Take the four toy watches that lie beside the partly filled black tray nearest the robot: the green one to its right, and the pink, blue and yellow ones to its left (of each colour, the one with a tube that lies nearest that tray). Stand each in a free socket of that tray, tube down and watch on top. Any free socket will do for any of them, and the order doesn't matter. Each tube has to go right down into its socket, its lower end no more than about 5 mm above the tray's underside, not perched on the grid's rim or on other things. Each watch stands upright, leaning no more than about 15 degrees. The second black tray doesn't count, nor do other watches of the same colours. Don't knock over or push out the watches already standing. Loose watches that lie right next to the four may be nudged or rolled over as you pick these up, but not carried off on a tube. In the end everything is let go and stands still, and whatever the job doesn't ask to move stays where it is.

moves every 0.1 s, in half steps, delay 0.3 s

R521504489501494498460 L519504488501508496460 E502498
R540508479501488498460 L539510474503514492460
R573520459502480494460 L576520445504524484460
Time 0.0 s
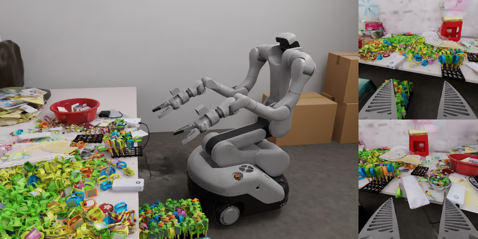C520 R459681753417546469464498593119e610657798 L497677646416543467464502593119e649656689 E500530

R596528448503474492460 L597526434506534479460
R611532441503470491466 L614526412501536475460
R615536442505468491488 L616528411499538474484
R616534441505468491500 L620528406497536473500
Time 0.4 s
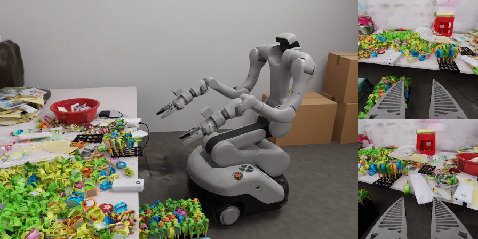C520 R469682746421547461455498589056e613659802 L506679642415549481478501598055e655653678 E500530

R614532444505470491500 L615520402496536475500
R599528451505474493500 L599514417495532479500
R586526459504476495500 L585506421494528483500
R564520470504482495500 L561504444494522487500
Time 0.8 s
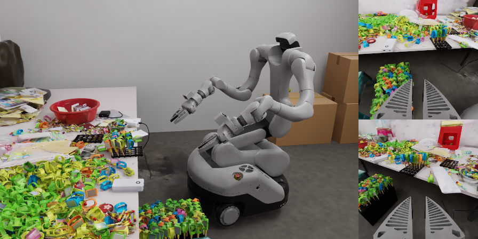C520 R491688733434553446436498577032e619663810 L528686628423564505507500600025e669636655 E500530

R549514478503486497500 L547498449495514492500
R526508486501492498500 L523496472497508497500
R513504494 L507494486
R505500498 L499496497
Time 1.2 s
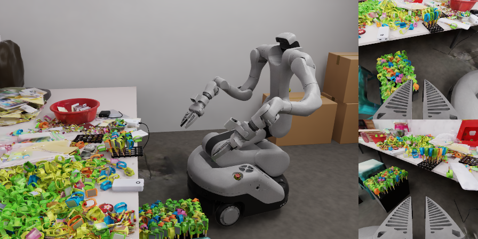C520 R505691726443556439426499568032e622664815 L543689617432572517524500597025e671621646 E500530

R503500497
hold
hold
hold
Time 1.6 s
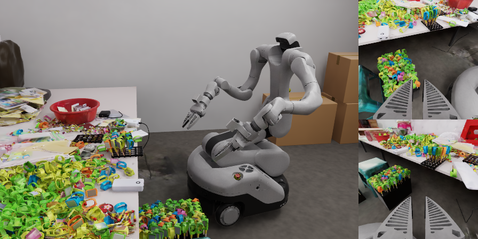C520 R508692725446557438424499565032e622665816 L545689614434573518527501596025e671618645 E500530

B505501496
B510502493
B514503490
B518504490
B520505489
B521506489
B521506489
B521506489
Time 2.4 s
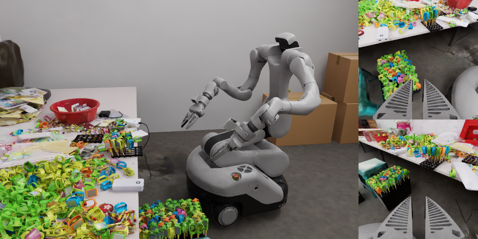C520 R507692725445556438425499566032e621665815 L542689614434573519529501596025e668618643 E500530

B521506489
B521506489
B521506489
B521506489
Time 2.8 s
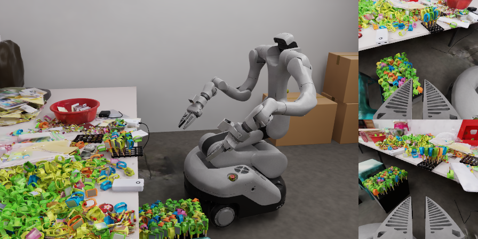C520 R502692724444556440426499568032e618665811 L534689612435573521531501595025e661618638 E500530

B521505489
B521505489
B521505489
B521506489
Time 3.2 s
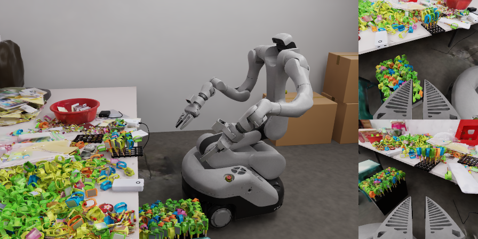C520 R498692723443557441428499569032e616665809 L528689611435573522533501594025e655618635 E500530

B521506489
B521506489
B521506489
B521506489
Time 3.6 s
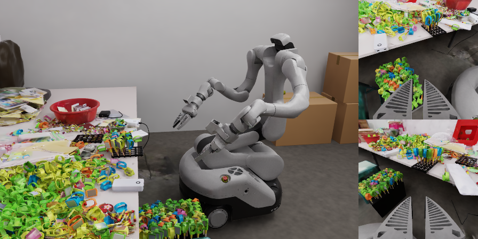C520 R493692723441557442429499571032e613665805 L521689610436573523535501594025e648618631 E500530

B521506489
B521506489
B521506489
B521506489
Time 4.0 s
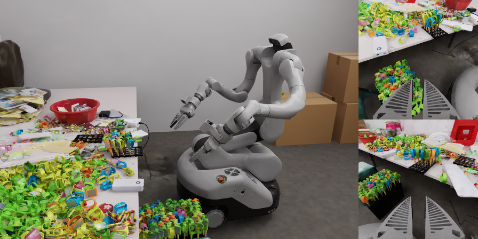C520 R488692723440557443431499572032e610665802 L514689609436573525537501593025e642618627 E500530

B521506489
B521506489
B521506489
B521506489
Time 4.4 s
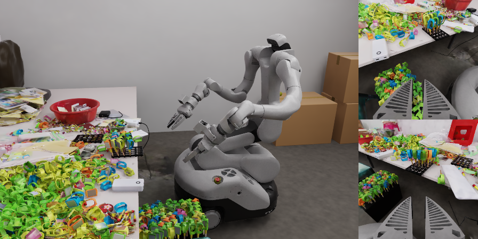C520 R484692723439557445433499574032e608665799 L507689609437573526539501592025e635618623 E500530

B521506489
B521506489
B521506489
B521506489
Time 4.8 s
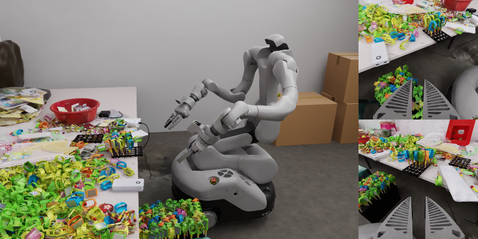C520 R480692722438557446434499575032e605665797 L500689608437573527541501591025e629618620 E500530

B521506489
B521506489
B521506489
B521506489
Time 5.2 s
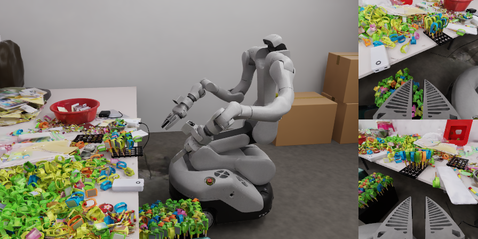C520 R475692722436557447436499577032e602665794 L493689607438573529543501590025e621618617 E500530

B521506489
B521506489
B521506489
B521506489
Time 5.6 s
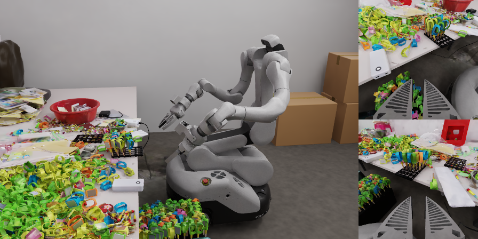C520 R470692722435557449437499578032e599665791 L486689607439573530545501589025e615618614 E500530

B521506489
B521506489
B521506489
B521506489
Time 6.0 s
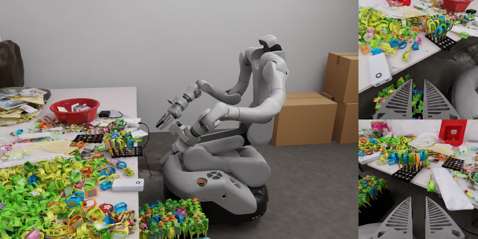C520 R466692723434557450439499579032e596665788 L479689607439573532547501588025e608618611 E500530

B521506489
B521506490
B521506489
B521506489
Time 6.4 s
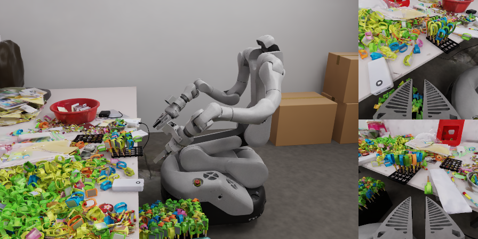C520 R461692723433557452441499581032e593665786 L471689607440573533549501587025e601618608 E500530

B520506489
B520506489
B520505489
B521505489
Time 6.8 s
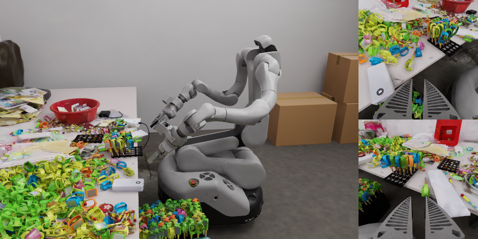C520 R457692723432557453443499582032e589665783 L464689607441573534551501586025e594618605 E500530

B521505489
B521505489
B521505489
B516504492
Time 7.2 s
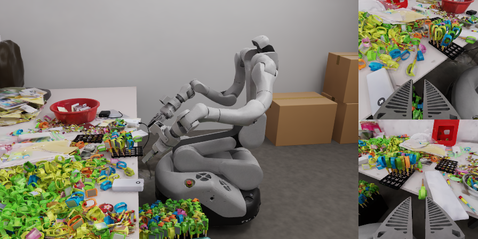C520 R453692724431557454444499583032e587665781 L459689607441573535552501585025e588618603 E500530

B512503495
B507501498
hold
hold
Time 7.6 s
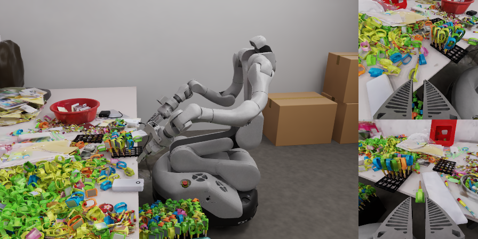C520 R449692724430557456446499584032e584665779 L452689608442573536554501584025e581618600 E500530

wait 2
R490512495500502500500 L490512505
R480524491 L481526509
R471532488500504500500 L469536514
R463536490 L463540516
